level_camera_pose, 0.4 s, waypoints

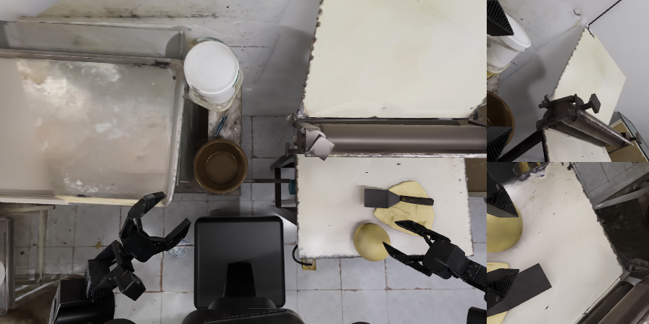R 453 782 -129, -40 86 31, 55 -4 83, 65. L -145 677 -33, 71 20 68, 45 61 -65, 103. Camera 931, 2 99 11, 100 -2 0
R613695218460586531555496583065 L464669242571520568545561435103

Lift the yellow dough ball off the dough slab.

R633708204472596505517500598064 L488684229588513545514584448103
